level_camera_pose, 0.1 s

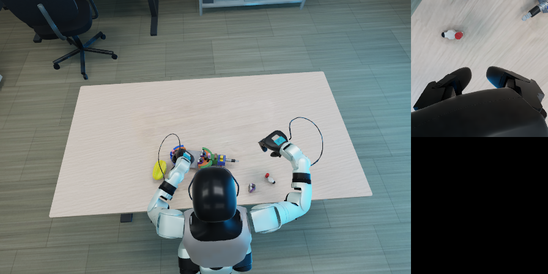R 254 931 424, 0 100 0, -75 0 66, 21, tips -11 68 125, -10 96 123, -47 42 56. L -147 1039 387, -47 84 -26, 43 48 77, 86, tips 17 30 126, 19 131 131, 46 40 54. Camera 1105, -2 88 47, 100 2 0
R564733356500600500425500566021t500500500i500500500m500500500 L463760347453584474543548577086t500500500i500500500m500500500

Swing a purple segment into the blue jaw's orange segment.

R564733356500600499425500566026 L462760347452584473541548577090t500501500i500499500
